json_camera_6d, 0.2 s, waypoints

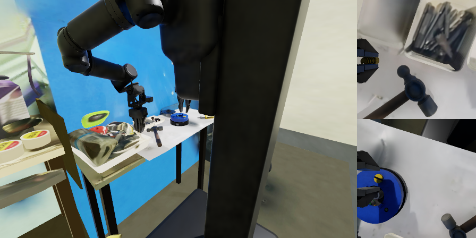R 36 -55 1008, -2 94 33, -94 -13 30, 27. L -209 57 871, 0 94 35, 93 12 -34, 12. Camera 393, 0 -94 -35
{"right": {"position": [0.036, -0.055, 1.008], "rotation": [-0.326, 0.303, -0.895, -0.945, -0.128, 0.301], "gripper": 0.027}, "left": {"position": [-0.209, 0.057, 0.871], "rotation": [0.363, -0.326, 0.873, 0.932, 0.125, -0.341], "gripper": 0.012}}

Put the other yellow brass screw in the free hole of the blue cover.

{"right": {"position": [0.033, -0.061, 1.007], "rotation": [-0.324, 0.264, -0.908, -0.944, -0.149, 0.294], "gripper": 0.028}, "left": {"position": [-0.210, 0.044, 0.867], "rotation": [0.364, -0.327, 0.872, 0.932, 0.126, -0.341], "gripper": 0.000}}
